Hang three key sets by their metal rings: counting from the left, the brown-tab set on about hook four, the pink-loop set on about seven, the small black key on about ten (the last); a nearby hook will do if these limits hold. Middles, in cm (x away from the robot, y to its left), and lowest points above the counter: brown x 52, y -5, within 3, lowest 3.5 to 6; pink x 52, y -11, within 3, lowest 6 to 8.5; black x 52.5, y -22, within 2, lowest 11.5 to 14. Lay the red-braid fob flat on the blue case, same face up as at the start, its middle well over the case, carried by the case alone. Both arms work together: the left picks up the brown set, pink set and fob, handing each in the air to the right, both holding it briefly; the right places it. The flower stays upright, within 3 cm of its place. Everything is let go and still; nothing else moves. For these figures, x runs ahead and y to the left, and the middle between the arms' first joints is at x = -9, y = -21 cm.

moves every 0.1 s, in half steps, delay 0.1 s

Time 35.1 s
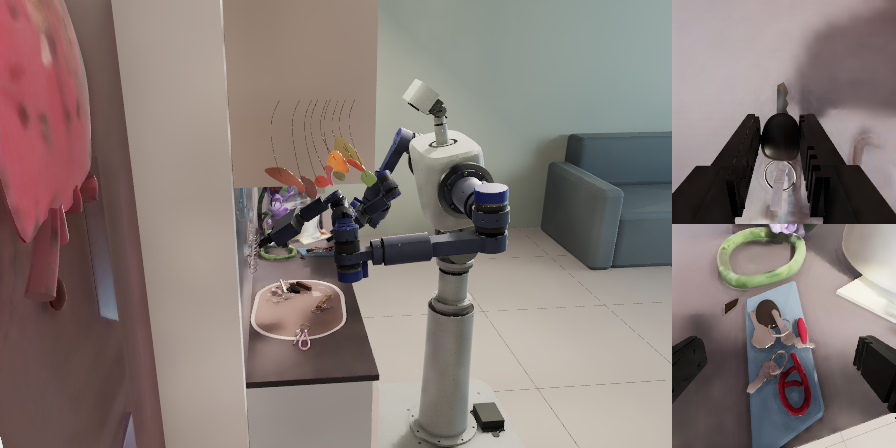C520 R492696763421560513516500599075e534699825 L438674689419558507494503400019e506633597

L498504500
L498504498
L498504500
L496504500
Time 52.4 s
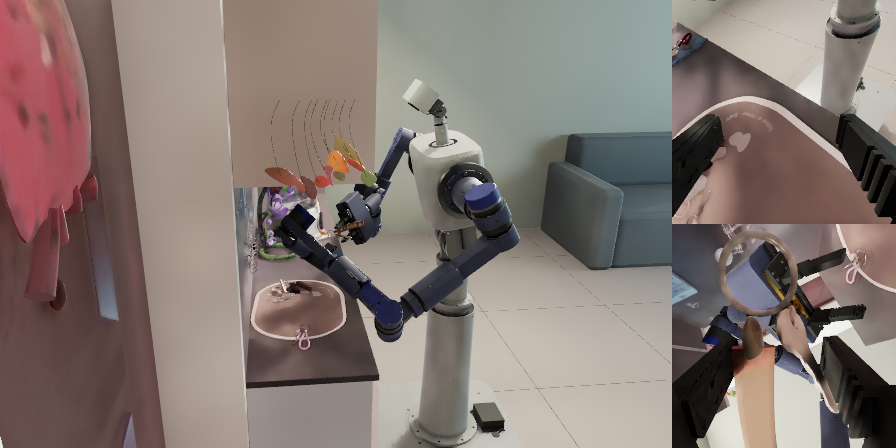C520 R501658670453515413545589492041e531701803 L495680654540566564575518436058e531667561

L464558442441460502500e490442465
L463552434447460504500e494444467
L463546430451460505500e495446469
L464538428455460507500e497448472
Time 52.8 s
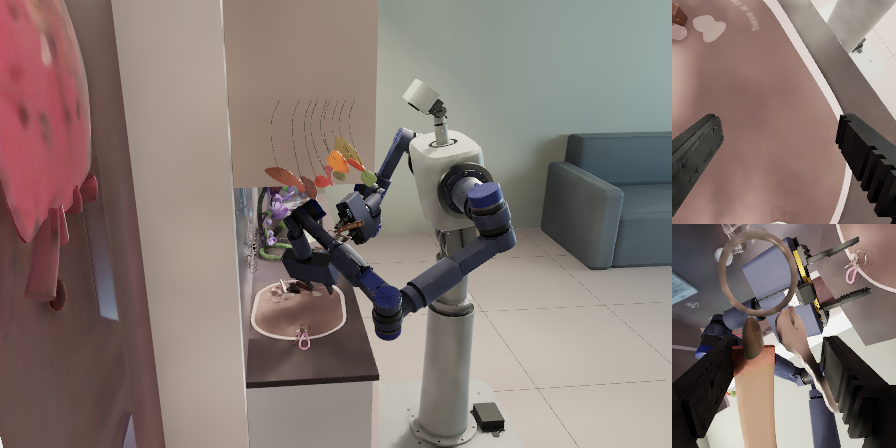C520 R501658670453515413545589492041e531701803 L488693641524588540591494459058e529656553

L465532430461460510500e501452474
L469526432467464510500e503458476
L475520437471468511500e502462478
L478516443475472509500e504466482
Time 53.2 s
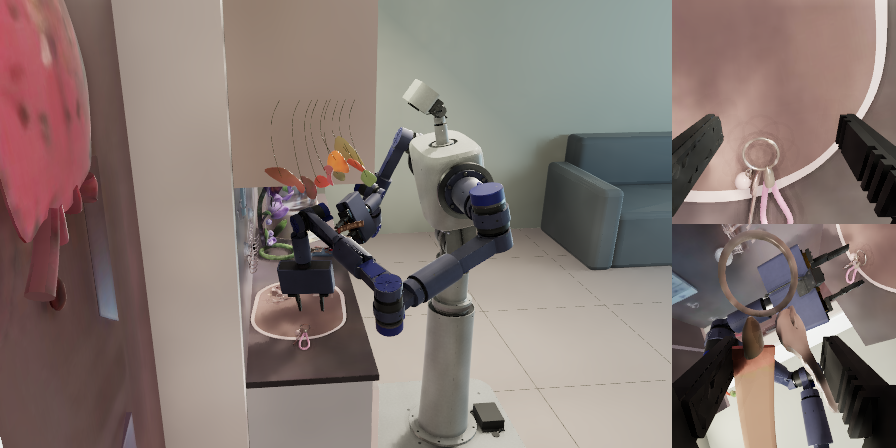C520 R501658670453515413545589492041e531701803 L481700627509598519599493489058e529646548

L481512450481476510500e504472484
L486508460485480508500e504478486
L491504471489486505500e503484492
L494502485494494503500e500492496
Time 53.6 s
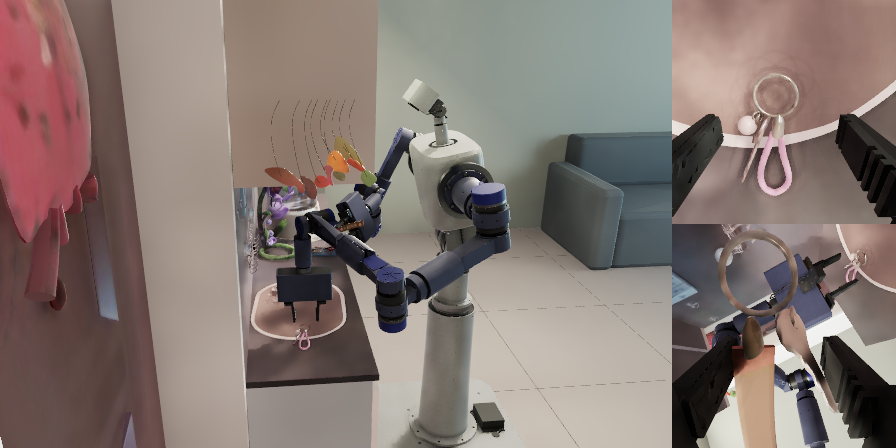C520 R501658670453515413545589492041e531701803 L478702617501600506600498507058e530641545

L497500494e500498500
hold
hold
hold
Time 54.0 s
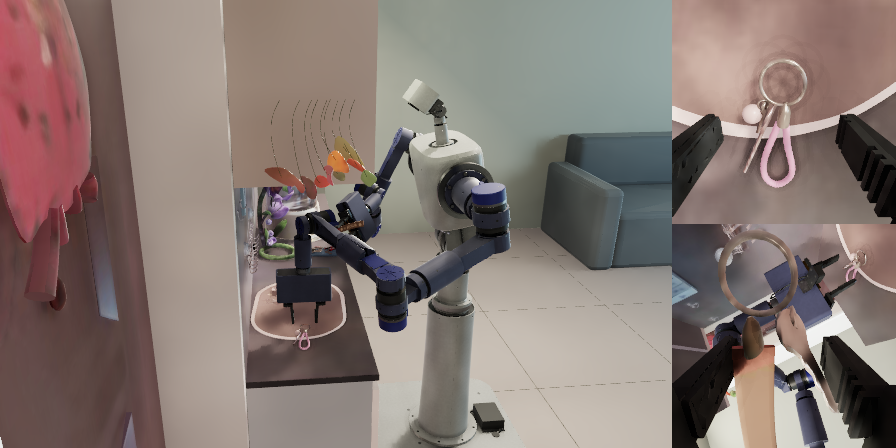C520 R501658670453515413545589492041e531700802 L477703616500600504600499509058e530640545

hold
R492504497502502504490e500500496
R473518485511506513490e496498483
R451536472525510525490e488492466
R432546462536512536490e481486452
R416554457545514545490e478480441
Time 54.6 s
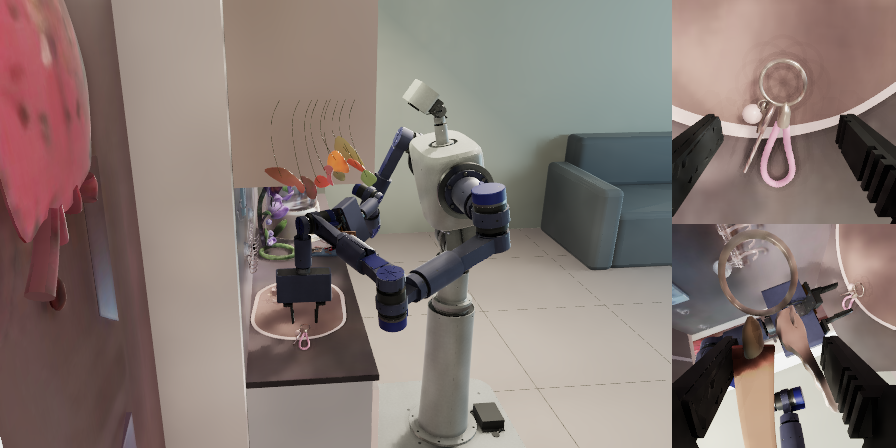C520 R495663667448519417535593499041e530700799 L477703616500600504600499509058e530640545

R407556453556514554490e475474431
R405550453564514559490e474468423
R406538457570514562490e475462419
R413524464573514564490e479458419
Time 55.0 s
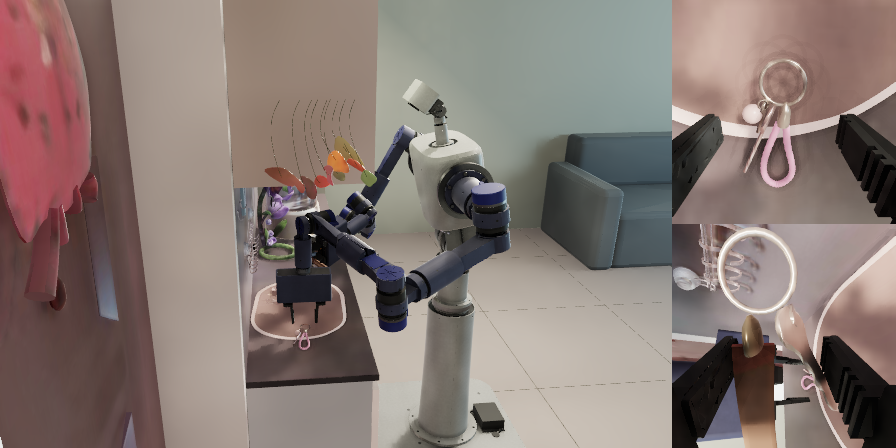C520 R473676657428526436494590543041e524694783 L477703616500600504600499509058e530640545

R421506469573514564490e480456421
R430488474572514562490e484454424
R444474480568514558490e490454430
R458464483561514551490e493458439
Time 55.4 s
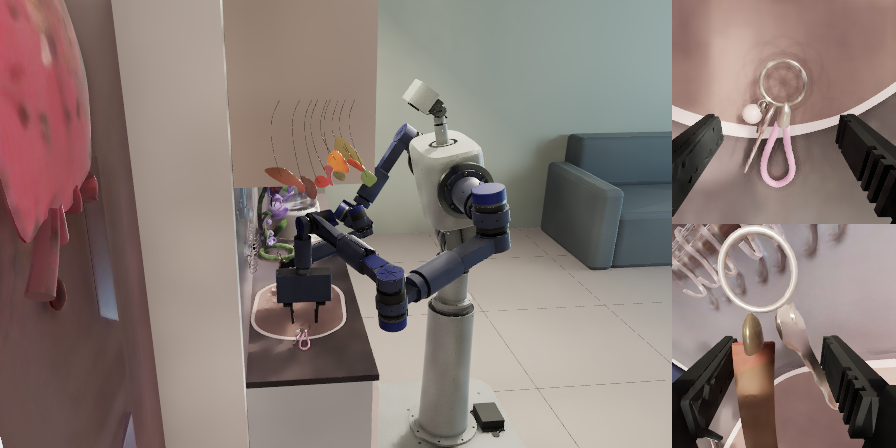C520 R456677652411518457468543584041e521685768 L477703616500600504600499509058e530640545

R470460485550512544490e496464449
R479466490535510532490e498472464
R489478495520506518490e500484478
R498490496507502507490e501494492
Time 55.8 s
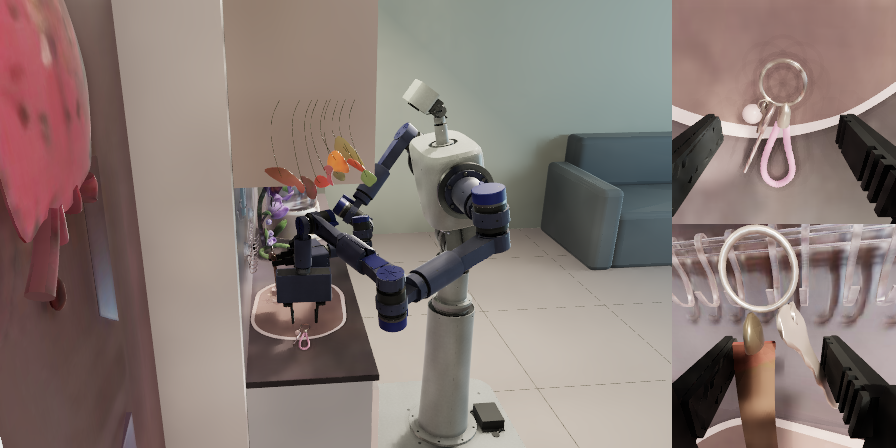C520 R450671649405505469469504595041e520678759 L477703616500600504600499509058e530640545

hold
hold
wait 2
R488504497
R479510494
